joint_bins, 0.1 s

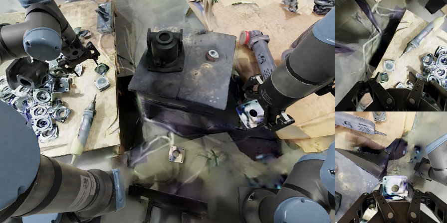R joints -41 -57 -120 -92 90 115, 273 -228 409, 0 1 -100, -91 -40 -1, 76. L joints -72 -95 -111 -64 90 158, 505 365 283, 0 0 -100, -64 77 0, 88. Camera 72 -1 871, 40 4 -92, 4 -100 -2

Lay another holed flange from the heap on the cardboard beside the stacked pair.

110 119 125 142 129 132 149 128 128 128 128 128 128 255
